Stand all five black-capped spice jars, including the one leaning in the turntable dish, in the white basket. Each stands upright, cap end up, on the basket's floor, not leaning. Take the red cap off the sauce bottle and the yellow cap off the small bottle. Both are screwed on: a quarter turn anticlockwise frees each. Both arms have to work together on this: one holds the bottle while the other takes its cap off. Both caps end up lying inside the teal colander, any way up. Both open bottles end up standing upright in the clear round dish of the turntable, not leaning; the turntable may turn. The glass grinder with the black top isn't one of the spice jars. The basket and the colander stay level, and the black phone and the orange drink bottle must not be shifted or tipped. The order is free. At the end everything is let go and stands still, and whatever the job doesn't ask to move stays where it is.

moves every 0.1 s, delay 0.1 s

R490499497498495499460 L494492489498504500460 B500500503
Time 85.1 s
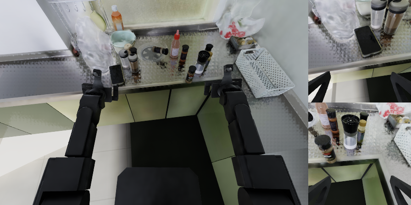C561 R570630352509551585599487498099e576608233 L437636349493557582599513499100e429608232

R481499495495490497460 L488486477495509499460
R478496496496489497469 L480480474497508501471
R481494496497488496489 L472480473496509503491
R481495494496486496500 L480481471494513500500
R484495495497488496500 L480483476496510502500
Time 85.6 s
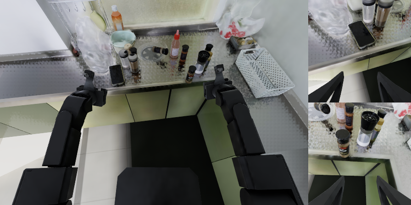C561 R560631350496558582598485515054e577607234 L435630339510564577598507481055e419605226

R483494496497489496500 L476483475496509503500
R479495495495487496500 L483484471493513500500
R482494497497489496500 L480486475495510502500
R484491500498489496500 L476484477495509503500
R480493497496486496500 L484483472493513500500
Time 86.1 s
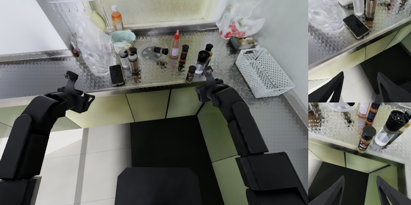C561 R550631346485564575592482534054e581606235 L427623329522569569593506464055e403597219

R483493498497488496500 L480485475495511503500
R485493499498489496500 L477485477496508503500
R481494497496488496500 L484483472495510500500
R483494498496489496500 L481484473495509503500
R480493498497487496500 L485491486497504504500
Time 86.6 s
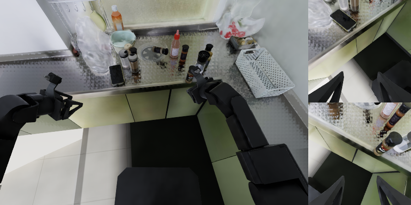C561 R538631343472572564581482556054e584604242 L421614316538575555583498445055e389586214

R477496495495484495500 L495497495
R473497495494483495500 L500500497
R474497496494483494500 L500501497
R474499495493483494500 L501501497
R472500495493483495500 L501501497
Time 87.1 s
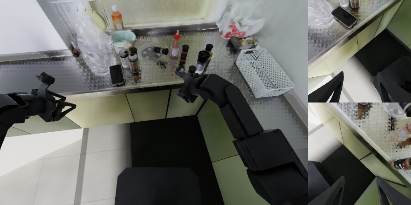C561 R524629339461580546559483579054e584601252 L418613314537576553582500443055e386581213

R471500495493483495500 L500501497
R469500495493483495500 L500501498
R466499494493483496500
R467499494493483496500
R470500495493484495500
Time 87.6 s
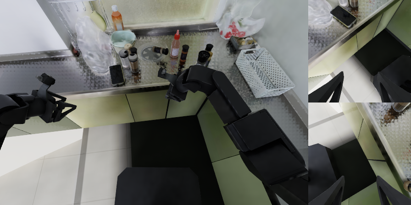C561 R510628335457587523531490594054e580597265 L418613314537576553582500443055e386581213

R473500496494486495500
R479500498495489497500
R484501498496492498500e494487520
R488501499497495498500e498488517
R492501499499495497500
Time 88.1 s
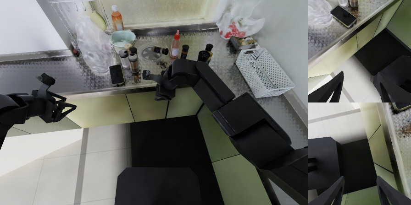C561 R498628332458591507511497599054e573592276 L418613313537576553582500443055e386581212

R494501500499497498500
R493500499499497498500
R490498499499497499500e497491512
R490497499499497499500e498489513
R495499501499496498500
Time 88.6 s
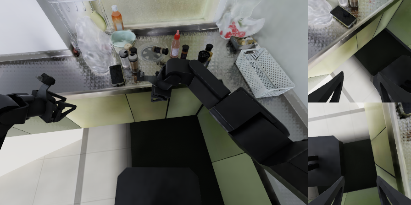C561 R494628331460591503506499600054e572589280 L418613313537576553582500443055e386581212

R498500501
R501501502
hold
hold
hold
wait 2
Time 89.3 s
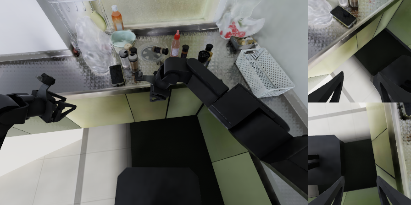C561 R493628331460592501504500600054e572588283 L418613313537576553582500443055e386581213

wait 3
B505501501
B510501500
B515502500
B519503500
B520503500
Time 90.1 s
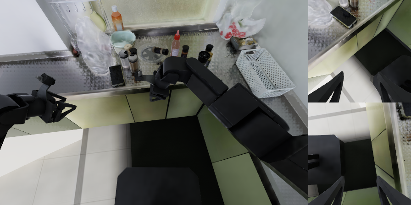C561 R493628331461592501504500600054e571587283 L418613313537577553582500443055e385581212

B521504500
B521504500
B521504500
B521504500
B521504500
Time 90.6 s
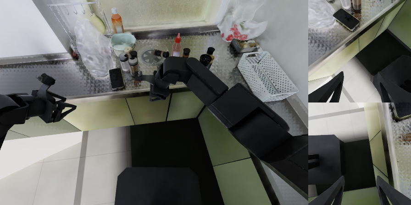C560 R496627332461592501503500600054e574587284 L421612314537577553582500443055e388581213

B520503500
B520503500
B520503500
B521504500
B521504500
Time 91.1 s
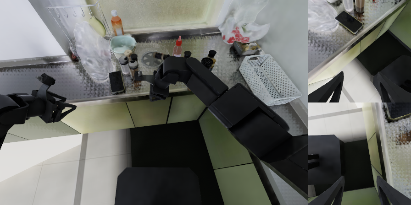C560 R497622332461592501504500600054e575582284 L422607314537577553582500443056e390576213

B521504500
B521504500
B521504500
B521504500
B521504500
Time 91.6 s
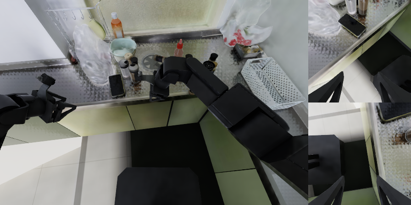C560 R495626332460592501502500600054e574585285 L420611313536577553583500444056e389579211

B521504500
B521504500
B521504500
B521504500
B521504500
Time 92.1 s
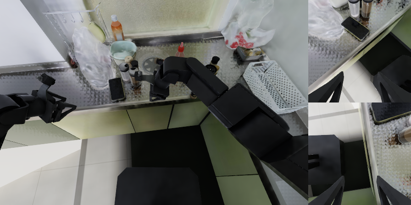C560 R493626330461592501503500600054e572586282 L419611311537577553582500443056e387580210

B520504500
B520503500
B520503500
B521503500
B521504500
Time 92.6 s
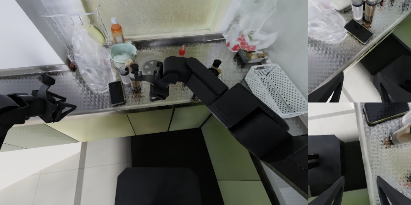C560 R499624332461592501503500600054e578583285 L425609314537577553582500443056e392577213

B521504500
B521504500
B521504500
B521504500
B521504500
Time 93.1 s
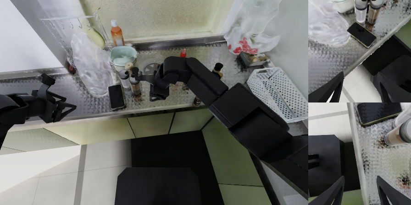C561 R501628331460592501503500600054e579587284 L426613312537577553583500444056e394581211

B521504500
B521504500
B521504500
B521504500
B520504500
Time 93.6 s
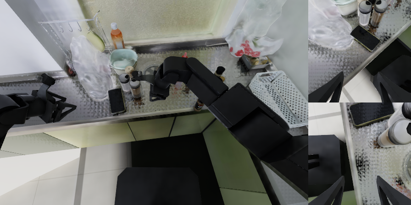C561 R496626329461592501504500600054e574585281 L421611312537577552582500443056e388579211

B520504500
B520503500
B521503500
B521503500
B521504500
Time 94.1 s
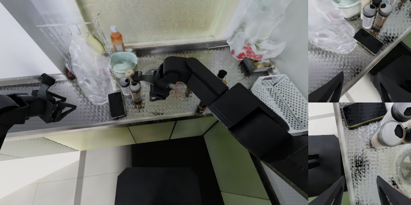C561 R494627328461592501504500600054e572586280 L419612311537577553582500443056e387580210

B521504500
B521504500
B521504500
B521504500
B521504500
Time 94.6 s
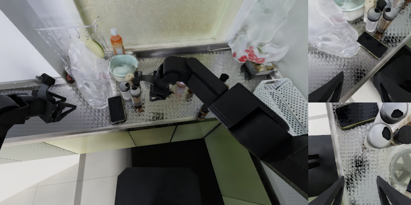C561 R492628330461592501503500600054e571587282 L418613312537577553582500443056e385581211

B521504500
B521504500
B521504500
B521504500
B521504500
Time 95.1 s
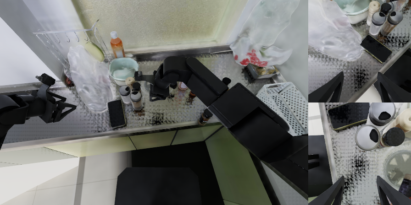C561 R498626330461592501503500600054e576585282 L423611312537577553582500443056e391580211

B520504500
B520503500
B520503500
B521503500
B521504500
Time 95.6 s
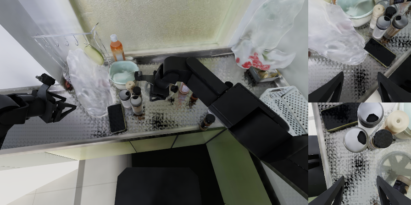C561 R497627330461592501503500600054e575586282 L422612312537577553582500443056e390580211

B521504500
B521504500
B521504500
B521504500
B521504500
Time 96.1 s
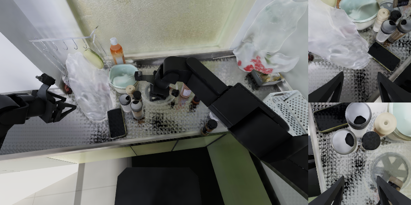C561 R495622332460592501502500600054e574581285 L420607313536577553583500444056e389576211

B521504500
B521504500
B516503500
B511502500
B506502500
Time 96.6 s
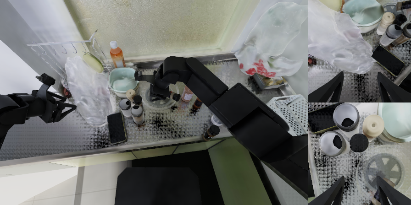C561 R495627331460592501503500600054e574586284 L421612313537577553583500444056e389580212

hold
hold
hold
R497511499
R495522499
R497519497
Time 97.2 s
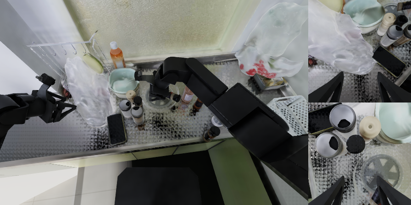C561 R495628332460591502503499600054e574586284 L421612313537577553583500444056e389580212

R495517496
R492517496
R491520494
R494513495
R495509495
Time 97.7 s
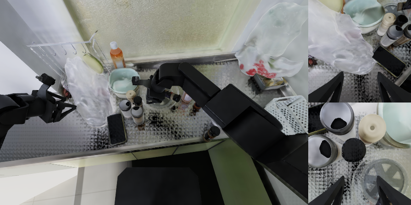C561 R492635332460592502503499600054e570586284 L421612313537577553583500444056e389580212

R493507497
R490506496
R491505497
R492504498
R493504499
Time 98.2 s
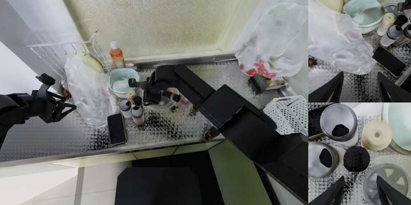C561 R488637331460592501502500600054e568587284 L421612313537577553583500444056e389580212

R493504498
R496503498
R499502499
R501502500
R501502500
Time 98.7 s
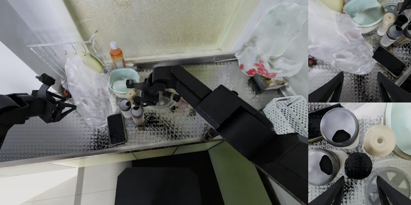C561 R486638330460592500502501600054e566587285 L421612313537577553583500444056e389580212

hold
hold
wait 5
R493500501
R486500502
R482499501
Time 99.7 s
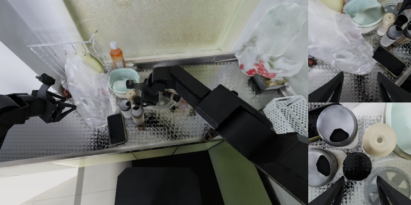C561 R486639331461592501503500600054e565587285 L421612313537577553583500444056e389580212

R483498500
R489500500
R492501500
R496501500500500499460
R498500500500500499460
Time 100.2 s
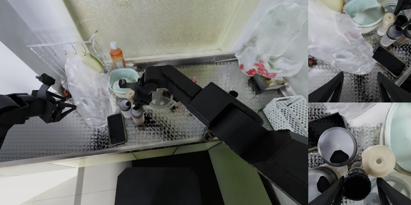C561 R479638331461592501502500600047e559586287 L421612313537577553583500444056e389580212

R499499500500500500460
R500499500500500500466
R500499500500500500466
R500499500500500500466
R503490500
R505481500
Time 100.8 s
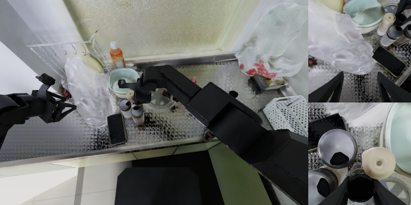C561 R479638331462593500502501600036e559585287 L421612313537577553583500444056e389580212

R505460502
R503440503502500503490e515492506
R503456506504501504490e514492507
R505479508505500502490
R505499500
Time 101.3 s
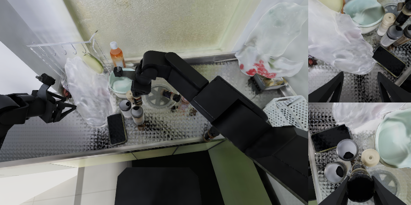C561 R479621332460592501502500600036e562584289 L421612313537577553583500444056e389580212

R505503498
R505503499
R505503499
R504502499
R502501499
hold
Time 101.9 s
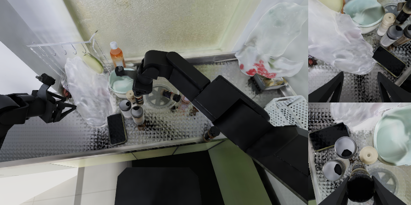C561 R480622332461592501503500600036e563583289 L421612313537577553583500444056e389580212

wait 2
R513492499500501500490
R527486499500503500490
R536482501502505500490
R525485503502505501490e531490502
R521485502501504502490e532485505
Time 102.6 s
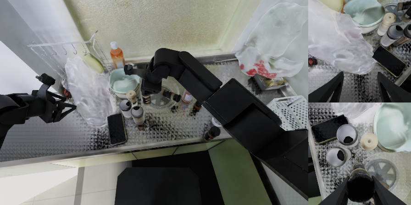C561 R489618331461592502508501600036e571584287 L421612313537577553583500443056e389580212

R529485500502503498490
R535480504502505499490
R523484503502504501490e528485502
R522486503502504501490e530481503
R531487500502503498490
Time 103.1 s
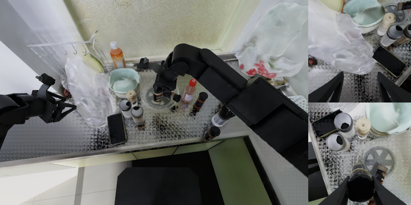C561 R502613330461592505516502599036e586579286 L421612313537577553583500444056e389580212

R536483503502506500490
R523486504502504501490e526481500
R522488503502504501490e527477501
R530488501501503498490
R537484503501505499490
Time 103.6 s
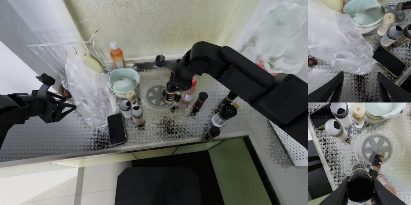C561 R514610330462592507522501598036e599572285 L421612313537577553583500444056e389580212

R524488505502504500490
R522489504502505501490e523479496
R527489502501505501490e527475494
R541488501502505497490
R542489505501507499490
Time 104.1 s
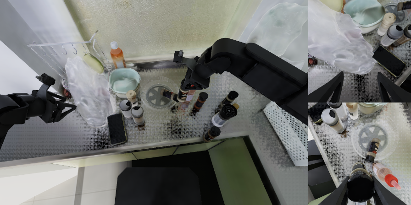C561 R530606329463592511530501595036e612564280 L421612313537577553583500444056e389580212

R536488503501506501490
R536490504502507500490
R538493501501507500490e524479483
R538494501500506500490e523478483
R540496501500506498490
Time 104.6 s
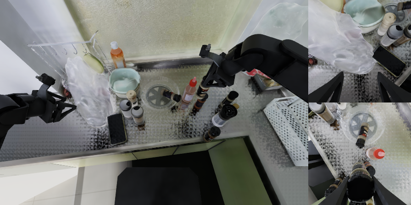C561 R548602330464592515541501591036e624556271 L421612313537577553583500444056e389580212

R538495503501507500490
R538496503501507500490
R541497503500507499490
R541497504500507500490
R543498505500508500490
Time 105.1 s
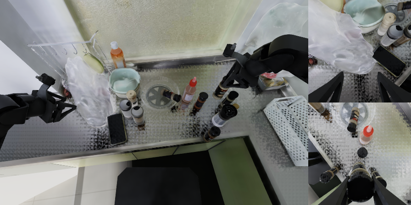C561 R564601329466592518547500588036e633549263 L421612313537577553583500444056e389580212

R544499505500509499490
R544499505500509499490
R543499504500508500490
R544499504500509500490
R545500504500509499490
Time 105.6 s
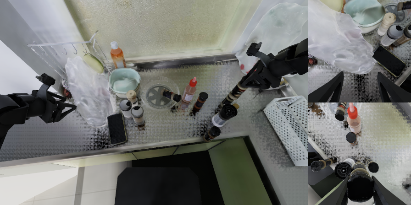C561 R583601329467592522556500583036e639542255 L421612313537577553583500444056e389580212

R545499504501509499490
R544499503501509499490
R546499502500508499490
R546499503500508500490
R545499504500509500490
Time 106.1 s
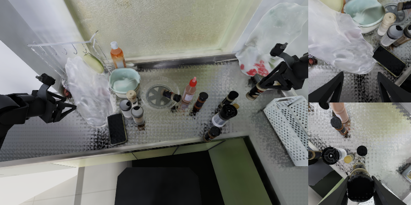C561 R601602329470592525564500577036e642536248 L421612313537577553583500444056e389580212

R546499502500510499490
R546498502500509499490
R546498501500509499490
R547499502501510500490e502499493
R547500501501509500490e501500494
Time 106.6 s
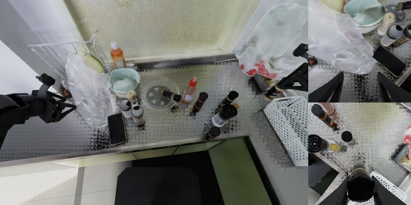C561 R619602328472592527572501570036e643532245 L421612313537577553583500444056e389580212

R546502501501509499490
R546507500500509498490
R546509500500509499490
R545511500500510499490
R537519501501510499490
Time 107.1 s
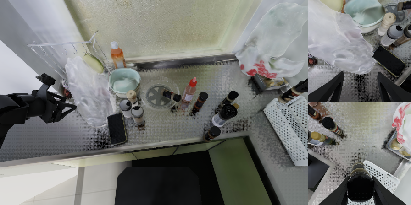C561 R637606327476592530579500562036e643533244 L421612313537577553583500444056e389580212

R529526502501508500490
R521530502500507501490
R515536502499507502490
R511537500499505501490
R509537500499505500490
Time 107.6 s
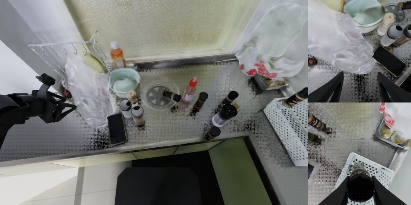C561 R648616327480592534584499554036e642537247 L421612313537577553583500444056e389580212

R504525500499504501490
R503521499
R504519499
R502521499
R499518501
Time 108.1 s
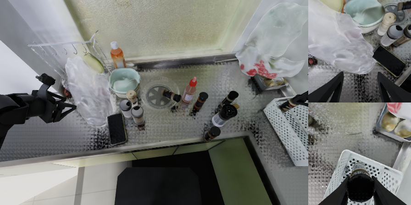C561 R651628327481592535586499551036e639543251 L421612313537577553583500444056e389580212

R499514502
R501510503
R501508503
R500508503
R499509503
